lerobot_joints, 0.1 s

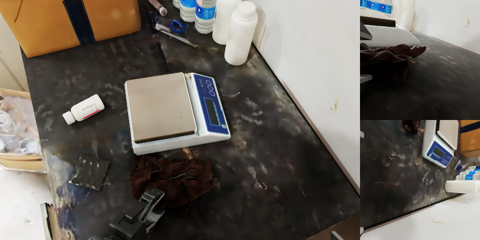R joints 54 -8 -41 -159 -23 48 31, 260 -330 134, 79 21 -57, 26 -97 1, 107. L joints -10 54 -66 -130 -44 33 -4, 348 33 44, 72 -59 -38, -43 5 -90, 49. Camera 154 0 742, 49 -4 -87, -9 -100 0
{"right_j1.pos": 53.5, "right_j2.pos": -8.4, "right_j3.pos": -41.2, "right_j4.pos": -158.8, "right_j5.pos": -22.6, "right_j6.pos": 47.8, "right_j7.pos": 30.5, "right_grip.pos": 100, "left_j1.pos": -10.5, "left_j2.pos": 53.9, "left_j3.pos": -66.0, "left_j4.pos": -130.2, "left_j5.pos": -44.3, "left_j6.pos": 33.0, "left_j7.pos": -4.4, "left_grip.pos": 46}

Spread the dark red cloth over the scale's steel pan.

{"right_j1.pos": 53.5, "right_j2.pos": -8.4, "right_j3.pos": -41.2, "right_j4.pos": -158.8, "right_j5.pos": -22.6, "right_j6.pos": 47.8, "right_j7.pos": 30.5, "right_grip.pos": 100, "left_j1.pos": -10.7, "left_j2.pos": 53.8, "left_j3.pos": -65.9, "left_j4.pos": -130.2, "left_j5.pos": -44.2, "left_j6.pos": 33.0, "left_j7.pos": -4.6, "left_grip.pos": 45}
